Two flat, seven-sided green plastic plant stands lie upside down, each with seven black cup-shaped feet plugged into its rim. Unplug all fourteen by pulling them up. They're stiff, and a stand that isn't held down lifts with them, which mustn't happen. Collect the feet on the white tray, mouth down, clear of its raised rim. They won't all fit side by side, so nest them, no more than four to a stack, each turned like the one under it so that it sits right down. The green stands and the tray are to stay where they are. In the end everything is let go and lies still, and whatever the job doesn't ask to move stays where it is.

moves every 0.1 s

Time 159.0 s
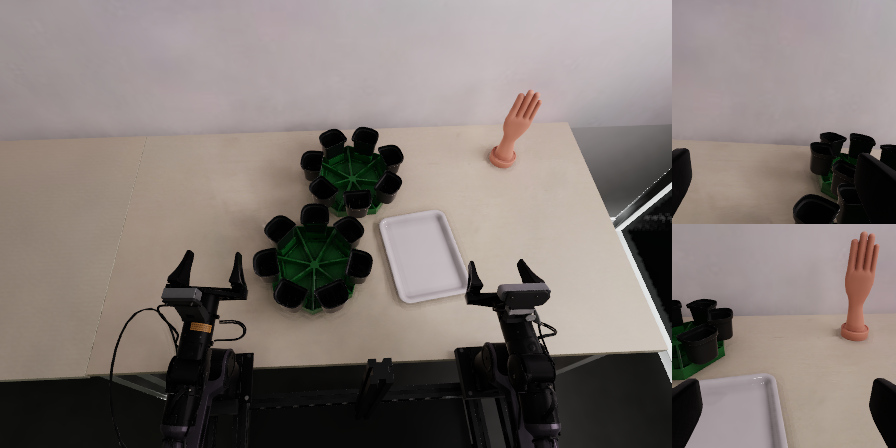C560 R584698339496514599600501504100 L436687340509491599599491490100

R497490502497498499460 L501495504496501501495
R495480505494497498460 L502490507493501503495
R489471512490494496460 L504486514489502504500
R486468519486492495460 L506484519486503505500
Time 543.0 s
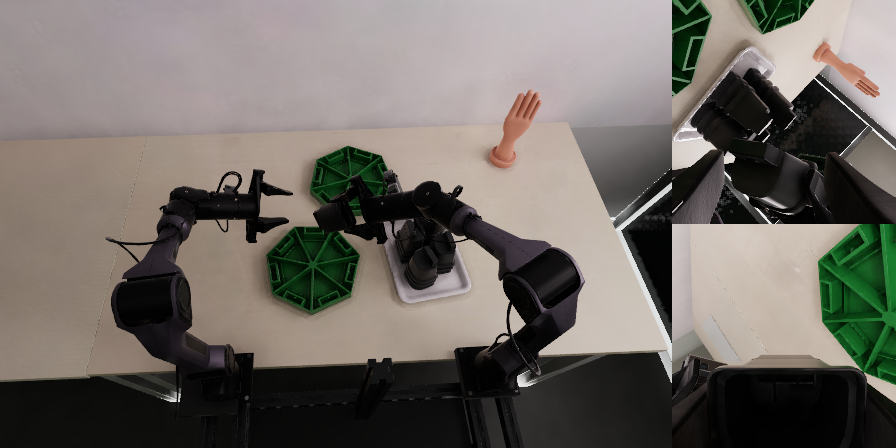C560 R502698371421556524537575445074 L472696375584544530514428568062

R511488519495512511490 L523478521502498482500
R511490516497510510490 L527484519503500487500
R511492514497509508490 L528488518503500490500
R512493514498509507490 L528491518503500492500
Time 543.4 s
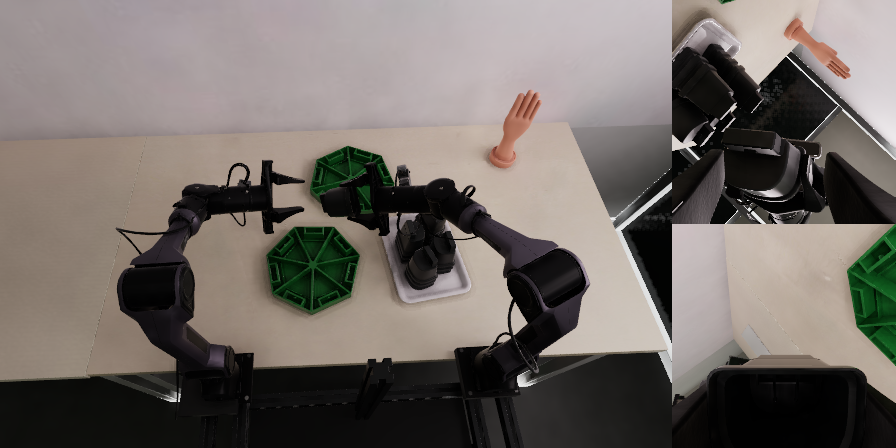C560 R505693376418548532521576439074 L481693380590532531503426567062

R510494513498508506490 L524492518502499493500
R508496510498507505490 L519493516502499495500
R508497509498506504490 L516495514502499496500
R508498508499505504490 L513497512502499497500
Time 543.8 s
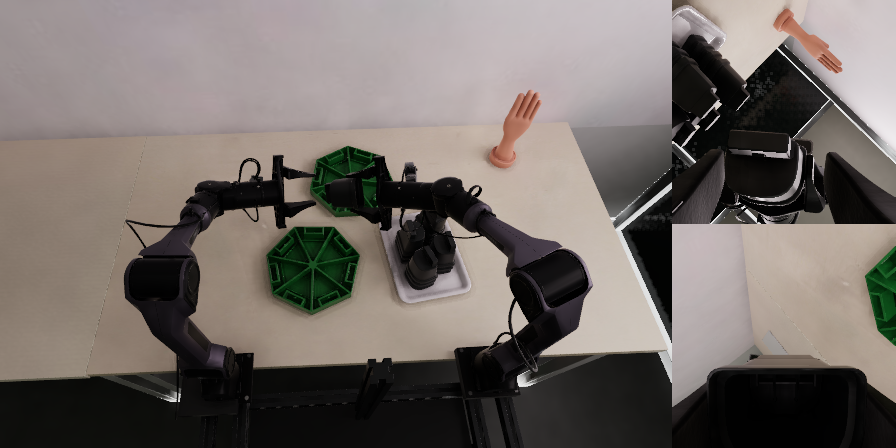C560 R508691380418544537512577437074 L487692383591528531500426567062

R508498507499505503490 L511498511502499498500
R507498506499505503490 L511498510502499498500
R506498506499505503490 L511498509502499498500
R506499506499504503490 L510498509
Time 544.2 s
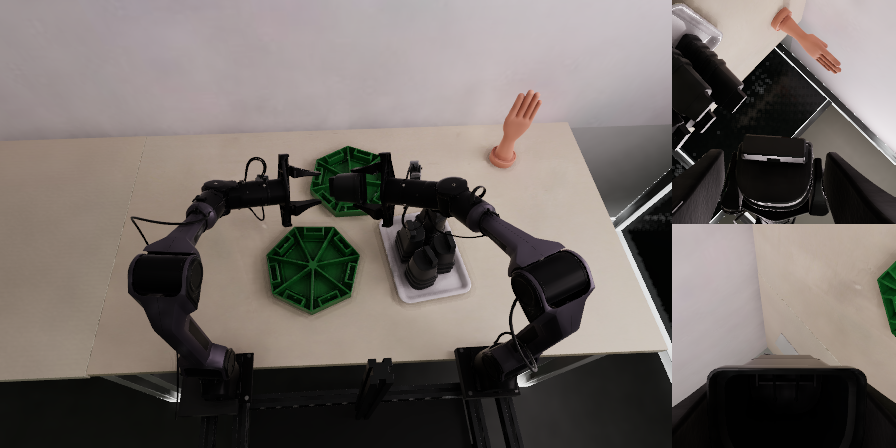C560 R510689382418541540507577436074 L490692385591527531499426567062

R506500506499504502490 L509498509
R505501504499503501490 L507498508
R503502501 L505497507
R502503500 L503497506
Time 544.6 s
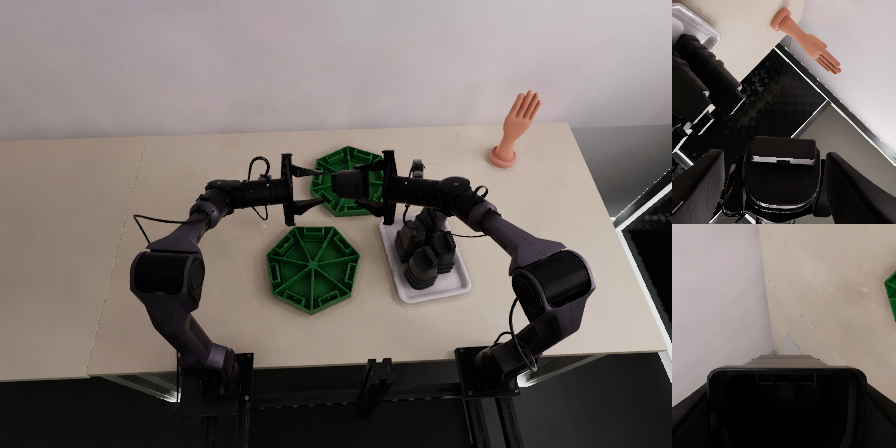C560 R511689384418540542504577436074 L491693385591527532499426567062

R501503500 L502496506
R501503500 L502497506
R501503500 L503497506
R501503500 L502497504
R500502499 L501498502
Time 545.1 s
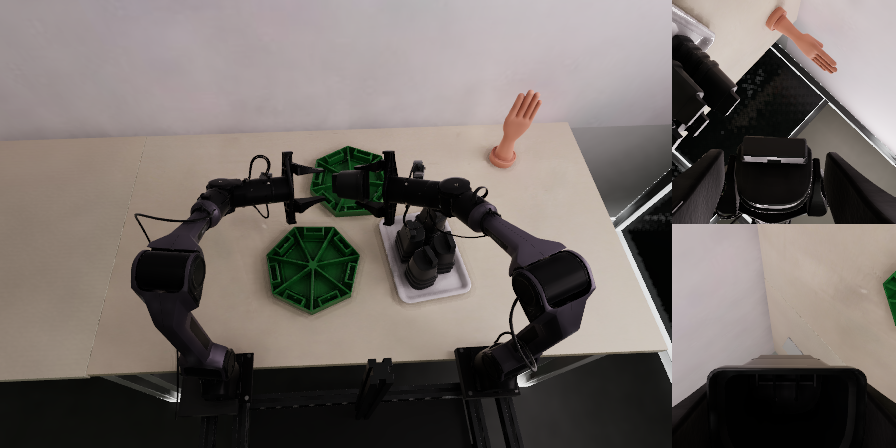C560 R511690384419540543504576435074 L491692386591526532498425566062

hold
hold
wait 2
L505501502
L509502504501499501500
